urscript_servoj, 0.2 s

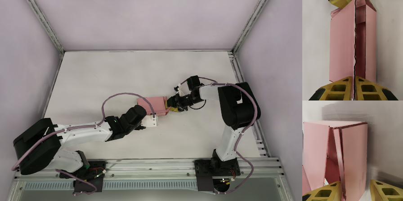R joints 13 110 55 -21 -52 16, 307 -101 29, -3 80 -60, 4 -59 -80, 30. L joints -57 83 37 0 -19 45, 244 27 86, 63 -39 -67, -74 -7 -66, 1. Camera -112 -3 852, 49 -1 -87, -1 -100 0
servoj([0.2200, 1.9228, 0.9641, -0.3663, -0.9038, 0.2799]) # right
rq_move(174) # right
servoj([-0.9971, 1.4408, 0.6508, 0.0081, -0.3334, 0.7878]) # left
rq_move(253) # left

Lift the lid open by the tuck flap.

servoj([0.2220, 1.9199, 0.9627, -0.3760, -0.8805, 0.2892]) # right
servoj([-0.9219, 1.4236, 0.7941, -0.2041, -0.2123, 0.7631]) # left
rq_move(255) # left
